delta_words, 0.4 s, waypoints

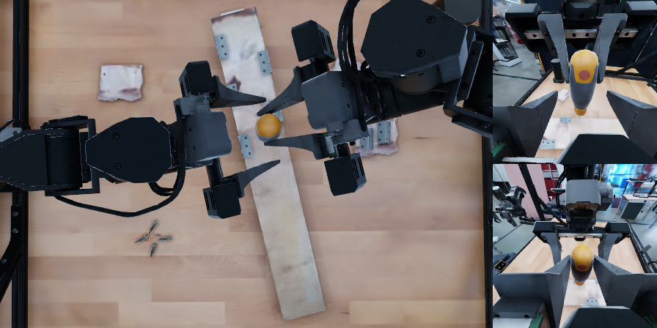R 28 480 54, -86 47 -21, -24 0 97, 31. L 20 516 51, 92 34 20, 21 -1 -98, 77. Camera 750, 0 100 2, 100 0 0

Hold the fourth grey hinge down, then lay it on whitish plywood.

R tipaway 0 close 13 L left 40 down 48 near 10 tipaway 1 tipleft 2 open 1
